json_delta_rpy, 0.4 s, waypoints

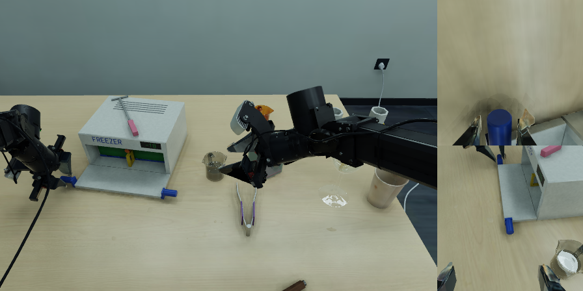R 416 4 185, 25 84 -48, 96 -28 0, 64. L 514 426 25, 33 -6 -94, 93 -16 34, 29. Camera -34 30 605, 76 0 -65, -1 -100 0

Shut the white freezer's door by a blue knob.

{"right": {"position": {"x": 0.0, "y": 0.0, "z": 0.1}, "rotation": {"roll": 0.0, "pitch": -0.1, "yaw": 0.0}, "grip": 0.75}, "left": {"position": {"x": 2.6, "y": 0.2, "z": -3.7}, "rotation": {"roll": 0.1, "pitch": -0.2, "yaw": 0.1}, "grip": 0.32}}
